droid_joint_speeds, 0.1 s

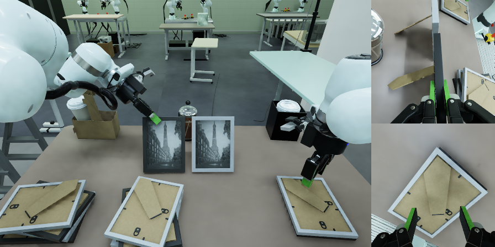R joints 21 -26 -8 -154 -4 127 -18, 363 -320 101, 0 0 -100, 61 -79 0, 72. L joints -22 26 19 -91 -56 87 87, 572 147 166, -35 -72 -61, -85 -3 52, 14. Camera -68 47 565, 84 0 -54, 0 -100 0

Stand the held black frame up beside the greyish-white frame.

[0.00, 0.00, 0.00, 0.00, 0.00, 0.00, 0.00, 0.19, 0.02, 0.01, 0.01, 0.05, 0.01, -0.06, -0.02, 0.53]
